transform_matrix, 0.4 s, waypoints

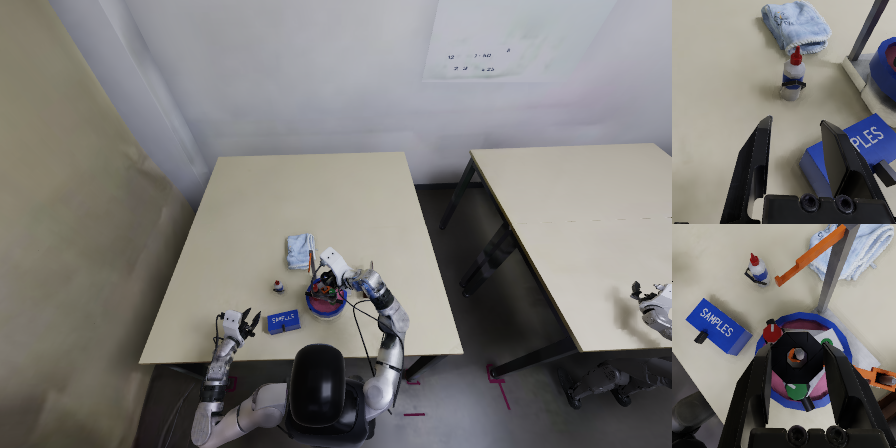R 350 4 249, 42 59 -69, 76 -64 -8, 34. L 276 264 131, 89 -29 -36, -31 -95 1, 35. Camera -65 -41 1072, 62 1 -79, 0 -100 -2
right matrix: 0.487 0.764 0.424 0.350 0.494 -0.641 0.588 0.004 0.721 -0.077 -0.689 0.249; gripper: 0.034
left matrix: 0.344 -0.311 0.886 0.276 -0.101 -0.950 -0.294 0.264 0.934 0.012 -0.358 0.131; gripper: 0.035

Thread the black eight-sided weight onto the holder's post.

right matrix: 0.493 0.806 0.326 0.356 0.692 -0.591 0.415 0.010 0.528 0.021 -0.849 0.217; gripper: 0.000
left matrix: 0.342 -0.308 0.888 0.276 -0.096 -0.951 -0.293 0.264 0.935 0.015 -0.355 0.131; gripper: 0.036
